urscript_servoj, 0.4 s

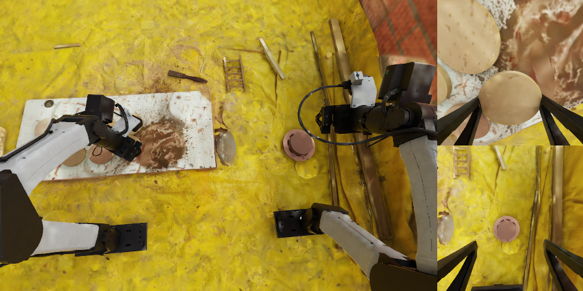R joints -13 68 66 -61 -5 -12, 273 -359 213, 46 -2 -89, 0 -100 2, 98. L joints -6 96 53 -40 3 27, 293 270 28, 11 -6 -99, -54 -84 -1, 83. Camera 59 -8 719, 30 -5 -95, -8 -100 2
servoj([-0.2284, 1.1837, 1.1515, -1.0648, -0.0854, -0.2137]) # right
rq_move(1) # right
servoj([-0.1029, 1.6753, 0.9175, -0.6958, 0.0496, 0.4665]) # left
rq_move(38) # left

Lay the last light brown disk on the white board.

rq_move(0) # right
servoj([-0.1083, 1.7066, 0.9083, -0.6865, 0.0497, 0.4611]) # left
rq_move(58) # left
